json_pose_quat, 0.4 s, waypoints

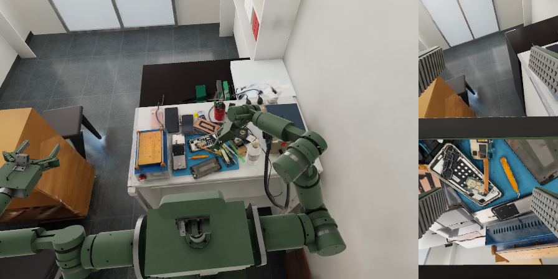R 481 -98 135, 21 42 -88, -89 45 0, 85. L 340 511 444, 94 1 -35, -10 -95 -29, 85. Camera -123 -32 1125, 53 -4 -85, -9 -100 -1
{"right": {"position": [0.481, -0.098, 0.135], "rotation": [0.206, -0.509, 0.826, 0.126], "gripper": 0.085}, "left": {"position": [0.340, 0.511, 0.444], "rotation": [0.091, -0.813, 0.124, -0.561], "gripper": 0.085}}

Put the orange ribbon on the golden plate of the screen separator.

{"right": {"position": [0.497, -0.075, 0.034], "rotation": [0.307, -0.501, 0.793, 0.158]}}
